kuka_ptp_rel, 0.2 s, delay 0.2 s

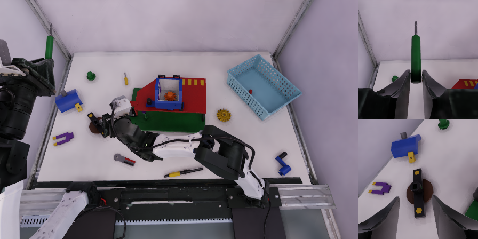R joints 69 126 83 33 27 24, 277 249 154, 74 66 -14, 59 -73 -34, 45. L joints -1 45 73 -23 1 -1, 261 300 475, 99 -4 12, -4 -100 2, 14. Camera -89 -10 837, 47 -2 -88, -2 -100 1

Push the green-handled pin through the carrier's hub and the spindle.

R: PTP_REL {A1 0.98, A2 2.28, A3 1.28, A4 -0.44, A5 0.83, A6 -2.40}
R: GRIP(45.4)
L: PTP_REL {A1 -0.05, A2 -0.25, A3 -0.20, A4 0.12, A5 -0.03, A6 0.24}
L: GRIP(0.0)
